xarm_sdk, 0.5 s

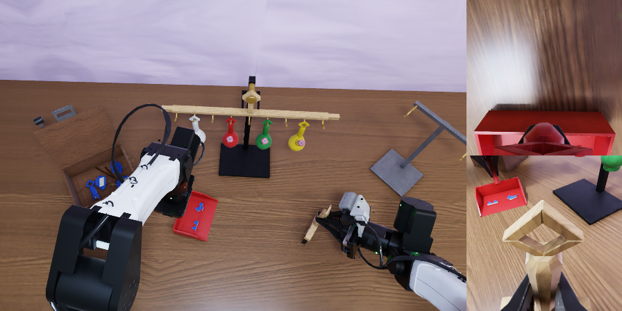R 306 -150 119, 46 81 -35, 85 -52 -8, 14. L 354 190 56, 2 12 -99, 97 -22 0, 14. Camera 66 59 849, 47 -1 -88, 1 -100 2
right.set_servo_cartesian([306.3, -150.0, 119.4, -167.4, -68.9, 46.7])
right.set_gripper_position(121)
left.set_servo_cartesian([354.0, 190.2, 55.9, -179.8, -6.8, 77.0])
left.set_gripper_position(120)

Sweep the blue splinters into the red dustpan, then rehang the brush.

right.set_servo_cartesian([305.7, -146.4, 143.7, -177.2, -73.6, 59.0])
right.set_gripper_position(0)
left.set_servo_cartesian([353.1, 190.4, 52.9, -179.2, -6.6, 77.0])
left.set_gripper_position(0)
